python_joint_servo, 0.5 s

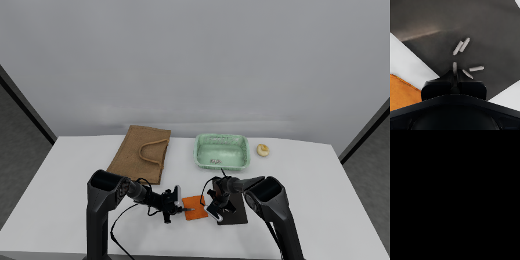R joints 29 129 -67 1 32 -110, 304 -97 18, 1 1 -100, -62 -79 -1, 4. L joints -16 125 -44 86 -33 -21, 280 92 38, 8 -61 -79, 99 10 2, 13. Camera -89 -12 989, 67 4 -74, 4 -100 -2
right.servo_j([0.501, 2.253, -1.172, 0.021, 0.559, -1.914])
right.gripper.move(0.004)
left.servo_j([-0.279, 2.180, -0.762, 1.497, -0.577, -0.360])
left.gripper.move(0.013)

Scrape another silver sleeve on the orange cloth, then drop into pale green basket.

right.servo_j([0.535, 2.210, -1.224, 0.019, 0.655, -1.232])
right.gripper.move(0.000)
left.gripper.move(0.000)
